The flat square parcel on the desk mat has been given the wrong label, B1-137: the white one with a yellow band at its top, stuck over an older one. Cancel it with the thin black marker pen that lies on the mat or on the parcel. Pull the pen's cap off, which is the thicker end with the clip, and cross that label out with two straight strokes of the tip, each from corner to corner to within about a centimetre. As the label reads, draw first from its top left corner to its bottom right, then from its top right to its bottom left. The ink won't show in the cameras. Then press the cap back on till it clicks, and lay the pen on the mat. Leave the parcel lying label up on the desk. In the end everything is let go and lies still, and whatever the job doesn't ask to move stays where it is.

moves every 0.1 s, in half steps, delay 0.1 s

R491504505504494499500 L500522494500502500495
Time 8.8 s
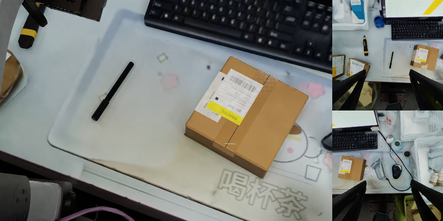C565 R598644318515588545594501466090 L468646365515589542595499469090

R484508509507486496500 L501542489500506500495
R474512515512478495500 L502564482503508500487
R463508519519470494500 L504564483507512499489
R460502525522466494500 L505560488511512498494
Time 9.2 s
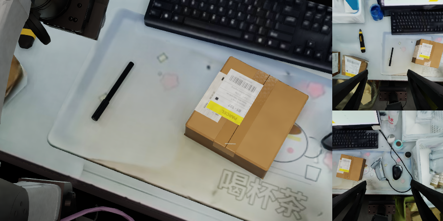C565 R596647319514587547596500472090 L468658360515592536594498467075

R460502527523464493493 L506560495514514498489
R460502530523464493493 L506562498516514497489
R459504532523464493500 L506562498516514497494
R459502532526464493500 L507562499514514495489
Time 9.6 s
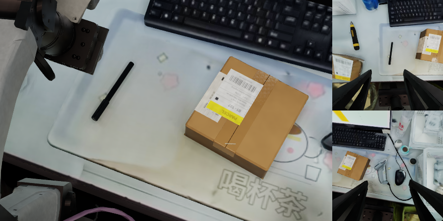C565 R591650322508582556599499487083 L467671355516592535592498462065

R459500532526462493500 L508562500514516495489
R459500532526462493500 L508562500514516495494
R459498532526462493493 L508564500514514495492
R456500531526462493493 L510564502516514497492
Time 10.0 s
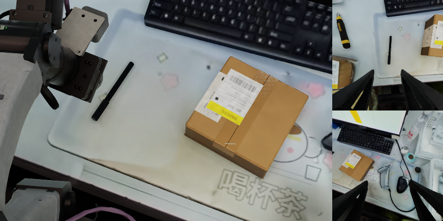C565 R586653325501577564600496503080 L467685351519592534590498456051

R456498529526462493500 L510564505516512497500
R454498530526462493500 L509564510514510495500
R456496529526462493500 L509564516514510495500
R456498529526462493500 L507564520516508494500
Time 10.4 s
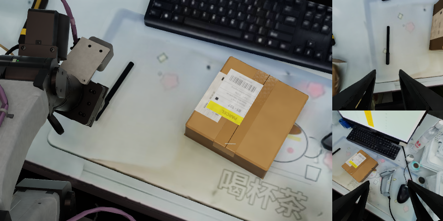C565 R580655329492571570598492519077 L468699348520592534588498453047

R450500531529458493493 L507540523514506495500
R443502532532452490493 L507512526514504495500
R437504535535448491493 L508488530516504497500
R436500536536446489500 L508486525513504496500
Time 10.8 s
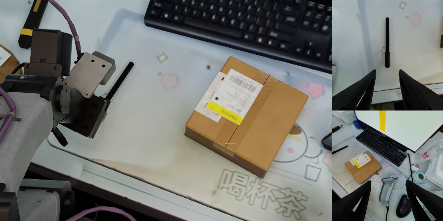C565 R574659332481565574592486536069 L468706349521591536588499452047

R437498537537446491495 L508490515507504496500
R437498537537446491500 L506492510507504496500
R437502537536446492495 L508492509504504496500
R434506534535446491500 L508492509504502496500
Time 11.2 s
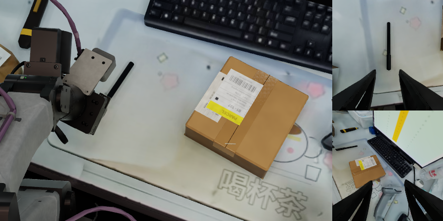C565 R565662337465555576580476554063 L468705349521590537587500452047

R439504530535448491494 L507492507504502496500
R445500525533452492500 L507492507504502496500
R454498520529460493500 L507492507504502496500
R464494513521470497500 L507492507504502496500
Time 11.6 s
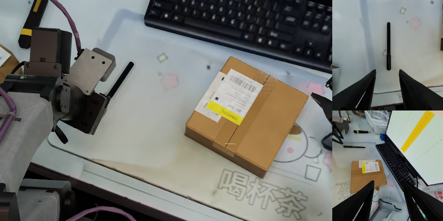C565 R559665341453549573568466566057 L468705349521590537587500452047

R468494510517474498500 L507492507504502496500
R471498507514476501500 L507492507504502496500
R470502505513476499500 L505494506
R469504504511478501500 L502494506
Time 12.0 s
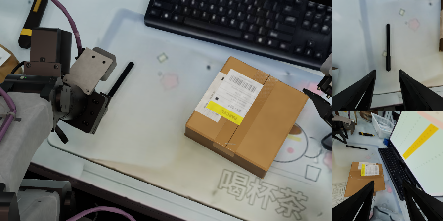C565 R556665344447545572559459569057 L468705350522590538587499451047

R470504503511478501500 L501496504
R472506501510478502500 L501496504
R477504502507482502500 L501496504
R480502499504486502500 L500496503
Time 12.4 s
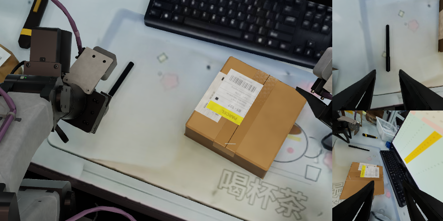C565 R553666345441542569553455572057 L469705350523590538587499451047

R483500496503490503500 L500496503
R485498495503492503500 L500496503
R488498495501492504500 L500496503
R486500494501492504500 L500496503
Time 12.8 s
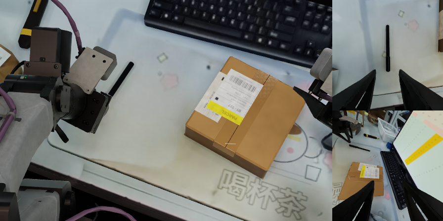C565 R553666346441542569551454572057 L469705350523590538587499451047

R488500492501492504500 L500496503
R489500494500494506500 L500496503
R489502494498494504500
R489502494498494504500
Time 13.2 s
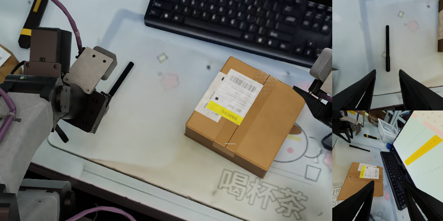C565 R553666346440541569551453572057 L469705350523589539587499451047

R489502494498494504500
R489502494498494504500
R489502494498494504500
R489502494498494504500
R491502492498494504500
R492504494
R496504496
R496506496
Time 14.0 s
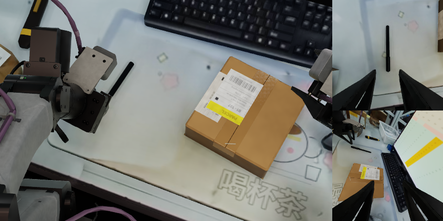C565 R552665345438540568550453573057 L469704350523589539587499451047

R497506497
R497506497
R497504497
R497504497
R497504497
R497504497
R497504497
R497504497
R500504497
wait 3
L501506501
L501512504500500503500
L501518504
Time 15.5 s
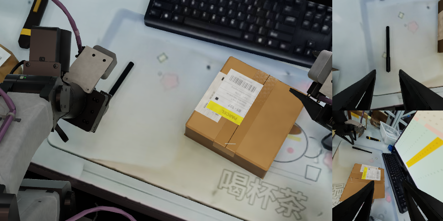C565 R551666345438540567550454574057 L469704351523589540587500451047

L501526501
L500526497
L500530494496496504500
L501536489493496504500
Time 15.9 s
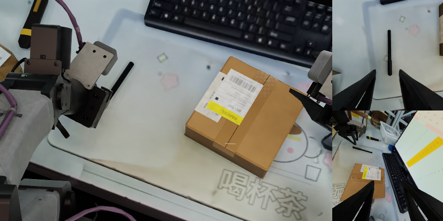C565 R551666345437540567550454574057 L469704353523588542587501450047

L499542487493496504500
L496540487493496504500
L498540489493496504500
L499538490494496505500
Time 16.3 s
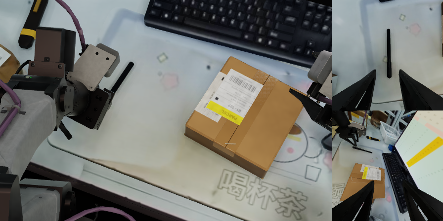C565 R551666345437540567550454574057 L470707354523588541587500450047

L498540489494496505500
L496536487493494504500
L494536487494494502492
L495538486494496502492
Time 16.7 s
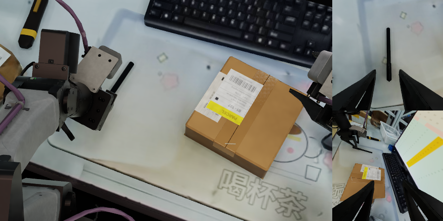C565 R551666345437540567550454574057 L470709354523588541587500451045

L495540483493496504500
L495538483493496504500
L495536486496496504500
L494536484496496504500
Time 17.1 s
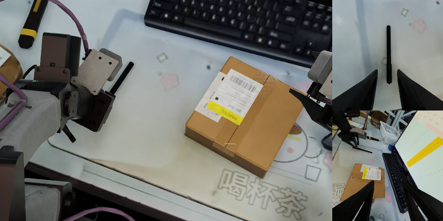C565 R551666345437540567550454574057 L470712354523588542587500451040

L495538483493496504500
L494536484493496504500
L494534484493496504500
L495534483493496504500
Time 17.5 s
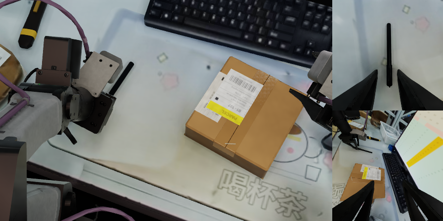C565 R551666345437540567550454574057 L470714354523588542587500451040

L494536481493496504500
L494536481493496504500
L494536481493496504500
L494534481494496505500
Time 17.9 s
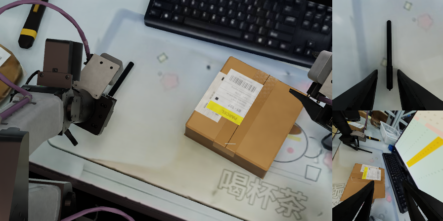C565 R551666345437540567550454574057 L470716354523588541587500451040

L493536480493496504500
L493536474491496505500
L500500500500500500500
L500500500500500500500
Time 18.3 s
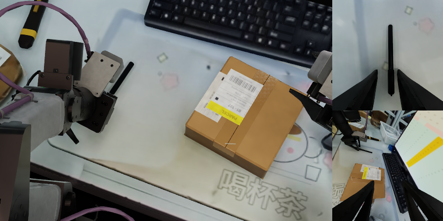C565 R551666345437540567550454574057 L471716357523586544587501451040

hold
L502502496
L503504495
L503504495
L509502492497500500484
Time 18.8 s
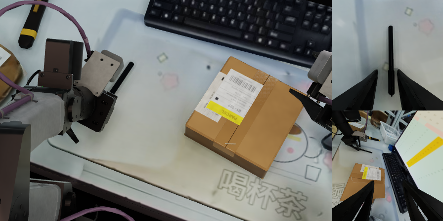C565 R551666345437540567550454574057 L471716357523586545587502451040

L513502488497500500484
L512502489499500501468
L506504489499498501476
L499508490496496501489
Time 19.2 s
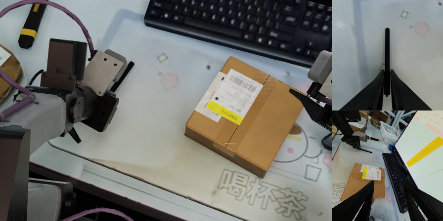C565 R551666345437540567550454574057 L473715357525586545586501449012

L495510488494496502489
L495510488494496502489
R496504501501498499500 L495486488494496502490
R491508502503494500500 L496464490494496502490
R489512502504490499495 L502436490497502503490
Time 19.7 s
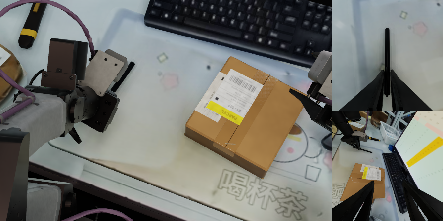C565 R551666345437541566549455574057 L473712357525585546586501450012

R484512503507488499495 L506426486494508502490
R481508503509486498500 L509432474488514505490
R477510504513482496500 L521456463484528506490
R477510504513480496500 L534476457481542506490
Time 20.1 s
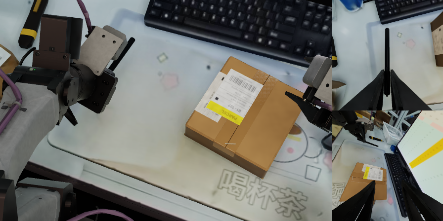C565 R549669345434540564546454576053 L474698360527583549585504447012

R474514504514478495500 L542492454481550506490
R474514504514478495500 L545496457481556506490
R471514504516478497500 L546494462484558506490
R471514504516478497500 L546492464486558505490
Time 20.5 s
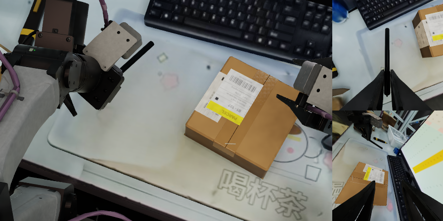C565 R545673346428539558536450579053 L480693357535586537569503427012

R473514503516476497495 L549490465488560505490
R474514504516476497495 L547490463490560504490
R474512504516476497500 L547490463489560502490
R473508506517476498500 L545488463487560504490
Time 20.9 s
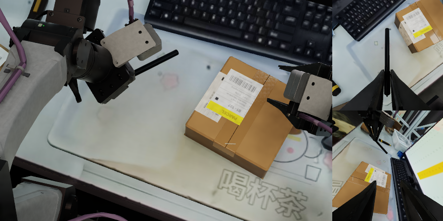C565 R542678346423538551527447580048 L486689355542587526546504411012

R473504508519476497500 L545488463487560504490
R474502510519478497500 L546488462487560504490
R472500514519478497500 L543490459487558504490
R474498513519480497500 L538492458487552504490
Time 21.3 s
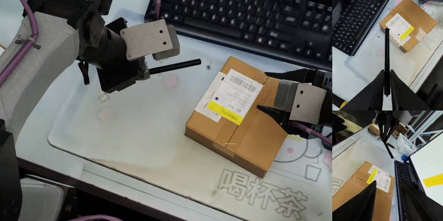C565 R538682345419537545519444580048 L493685355546588514522504403012

R477494513517482498500 L529496461487542504490
R478492511514488498500 L521500463486534502490
R479490513511492501500 L515504465486528502490
R479490513508494500500 L515504468486524502490
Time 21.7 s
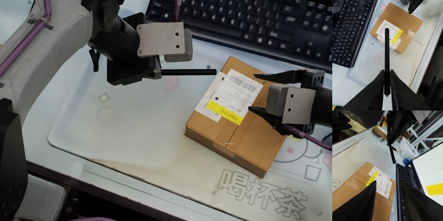C565 R534683346416536540511439578048 L497682353547588504501504400012

R479492513507496502500 L515504468486524502490
R481494512 L516502470486522502490
R481496512 L514504471486522502490
R485500508 L512506471486516502490
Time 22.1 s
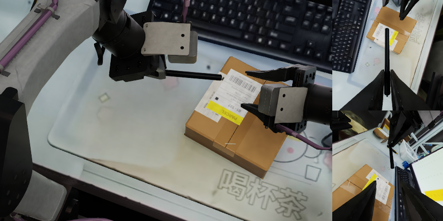C565 R531683347414534539509436576048 L499681352547588499491504400012

R493502507 L507508472486512502490
R498504504 L504510472486508502490
R501504504 L503510473486506502490
R500506503 L503512476486504502490
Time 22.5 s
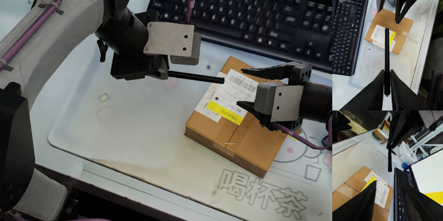C565 R530682347414533539509435576048 L500680352546589497488503401012

R500506503 L503512476487504501490
R500506503 L504510478487504501490
R500506503 L504510478487504501490
R500506503 L504510478487502501490
R500506503 L504510478487502501490
R500506503 L504510478487502501490
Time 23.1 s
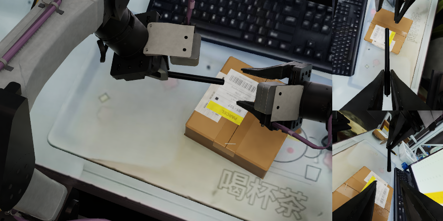C565 R530682347414533539510436576048 L500680352546589497487503401012

R501506501 L504510478487502501490
L504510478487502501490
L501510480489502502490
L499510484491502502490
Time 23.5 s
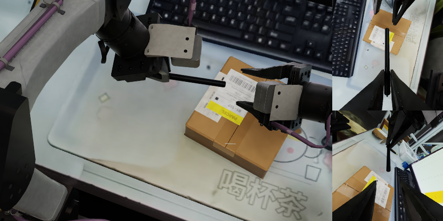C565 R530683348414534539510437577048 L500681350546588494486501401012

L499508490494500502490
L499506493
L498506494
L498506494
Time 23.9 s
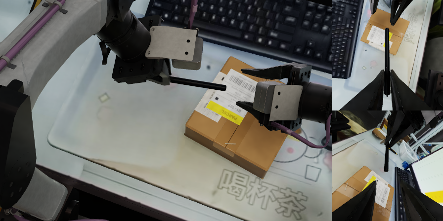C565 R530683348414534539510437577048 L500681349546589493486499401012

L498506494
L498506494
L498506494
L498506494
L498506494
L498506494
L499504496
R484500501501498501500 L499504496
R467502500503496503500 L497504497
R442502501502496509495 L497504497
R423498504504496513495 L499504499
R421490514505498512486 L499504499
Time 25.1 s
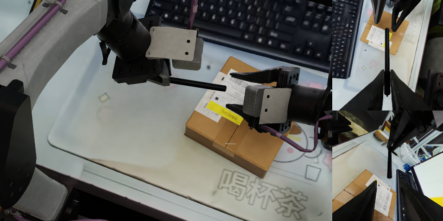C565 R522685346412532536509438578044 L500681349546589493486499401012

R428480524508502509489 L499504499
R457474527508506506462 L499504499
R480476523507506505468
R495484515503504503487 L502498506
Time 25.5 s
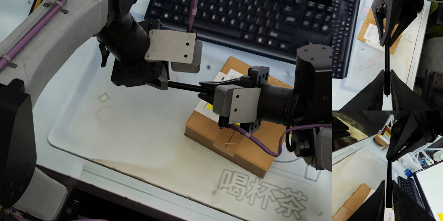C565 R514684348411529536511437577009 L500682348544589490486496401012

R494486511504502502492 L504498507
R494486511504500502492 L502498506
R495486510506500500492 L502498506
R502492511503504500492 L490502506503500503490
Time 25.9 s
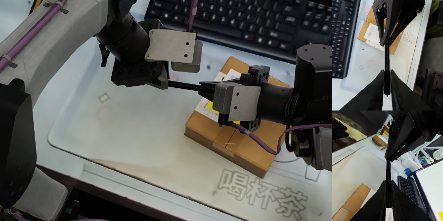C565 R514684348411529537512438577009 L500682348545589491486497401012

R512498513500508500492 L477506507502498509490
R519500515500510500492 L466508507502496511490
R525504516500510497492 L456510507501496516490
R528504513500510497492 L447510510503496516490
R533506510499508499492 L439508509503498516490
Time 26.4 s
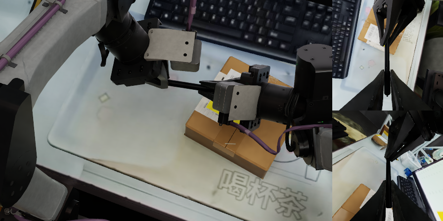C565 R514684348412528537512437577009 L499682348546588491487496401012

R538504506499506499492 L434504510504500513490
R541504501499504499492 L431502510504502510490
R530496495503498500492 L443496502501504504490
R519490488504492502492 L456490496500508497490
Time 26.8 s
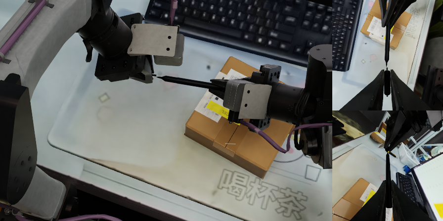C565 R519685350413529540515438577009 L492682351545589493489498401012

R521486481493496493492 L445492498500508497490
R527484479481502482492 L436496501500508497490
R532476482473508473492 L452496500500508497490
R538470488472512466492 L475496496501510499490
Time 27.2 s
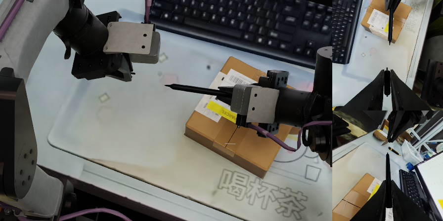C565 R523685347415537538512443582009 L482683352546589493490497401012

R543482483467516463492 L493492493501510499490
R545496476460516461492 L499490493501508499490
R548502470457518461492 L498490494
R550496472457518461492 L499490496
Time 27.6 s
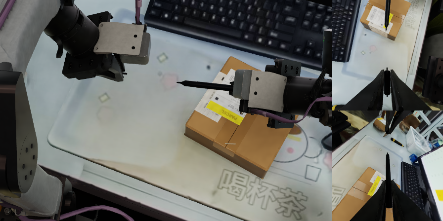C565 R527683347424554537509453588009 L481683352546589493487498401012

R548492470460518461492 L499490496
R547486469460518461492 L499490496
R547488469460518461492 L499490496
R547490466458518459492 L499490496
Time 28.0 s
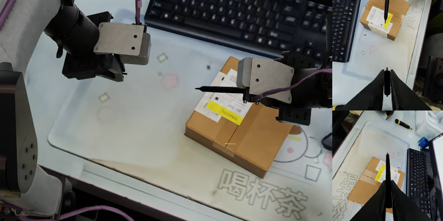C565 R534682345440573531511468594009 L481683352546589492487498401012

R546496464455518462492 L499490496
R543500461453518462492 L499492499
R545498460453518462492 L499496499
R543494461455518462492
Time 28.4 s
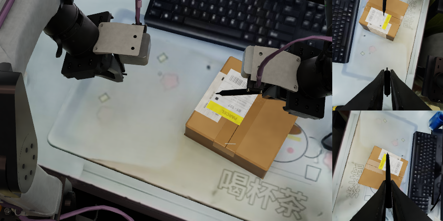C565 R540681344457587522514483597009 L481682351546588491486498401012

R533492465466514471492
R523502466474510480492
R516510470480508486492
R510512478485504489492
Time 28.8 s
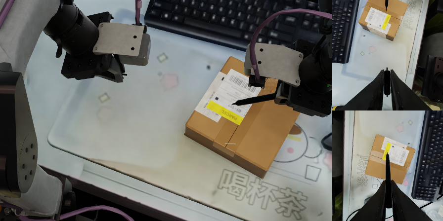C565 R545681341470595511519495598009 L481682351546588491485498401012

R507514483488504492492
R506512486489502494492
R505514485489502494492
R505514485490502495492
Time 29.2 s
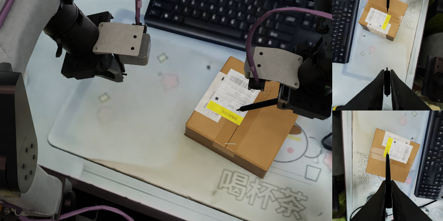C565 R546684341474596508521498598009 L481682351546588491485498401012

R502510485492502497492
R501506486493500498492
R501502489
R499500490
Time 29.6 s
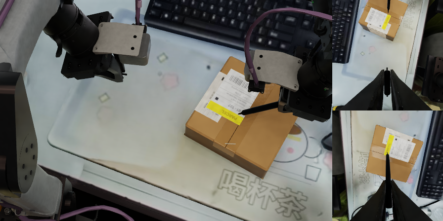C565 R547685340475597506522499598009 L481682351546588491485498401012

R499500490
R499500490
R499500490
R499500490
R499500490
R499500490
R499500493
R499498496
hold
